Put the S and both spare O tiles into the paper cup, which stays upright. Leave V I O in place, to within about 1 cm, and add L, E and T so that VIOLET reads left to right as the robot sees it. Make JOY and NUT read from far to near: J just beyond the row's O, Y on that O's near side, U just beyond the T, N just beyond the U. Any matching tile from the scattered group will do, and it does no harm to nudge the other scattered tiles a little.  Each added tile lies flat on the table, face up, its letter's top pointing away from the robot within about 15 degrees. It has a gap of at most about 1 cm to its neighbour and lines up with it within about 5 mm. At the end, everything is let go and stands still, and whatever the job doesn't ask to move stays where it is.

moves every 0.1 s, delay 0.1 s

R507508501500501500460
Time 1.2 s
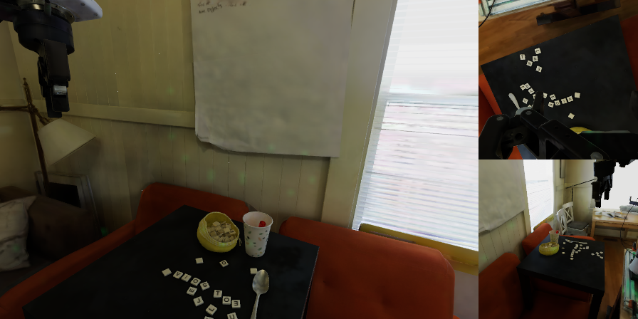C517 R423518355511597480432522570088e376453256

R514516501501502500460
R530533503502506500460
R543547504503509499465
R555558503504513499475
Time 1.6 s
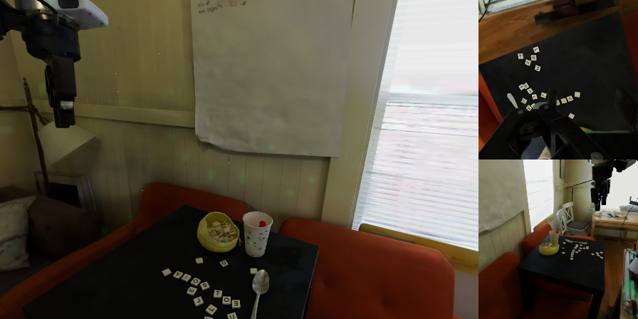C517 R428525357510598482434520572054e377452259

R559565503505516499485
R560567502505519499495
R560567502506521499500
R559567503506522499500
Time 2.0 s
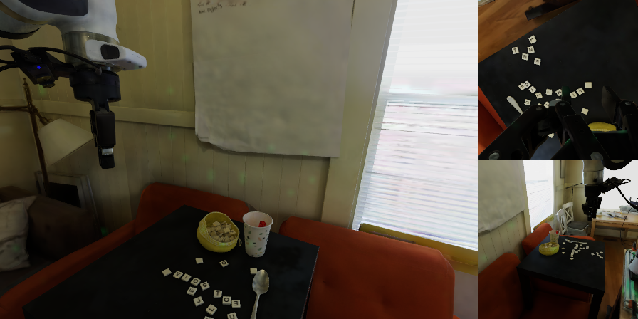C517 R443542358507599486445516582038e379449266

R558567504505522499500
R558568504505522500500
R557569505505523500500
R557571505505523501500
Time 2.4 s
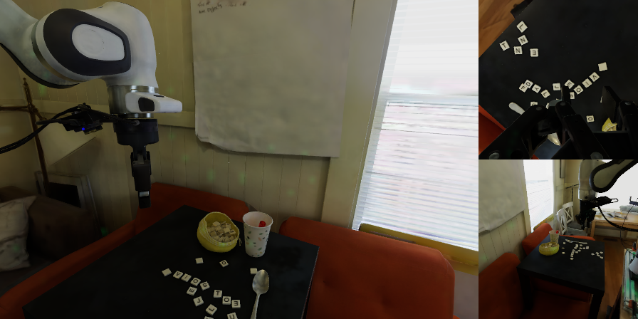C517 R461564360505600492467509594038e392443283

R556572505504523502500
R555574506504522502500
R555575508504521503500
R549572509504518503500
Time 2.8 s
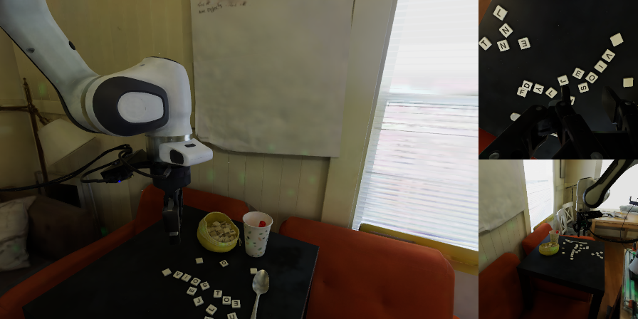C517 R476585360503600497488503599038e412443298

R545569509503515503500
R534557508502511502500
R525546508501508501500
R515534508500506500500
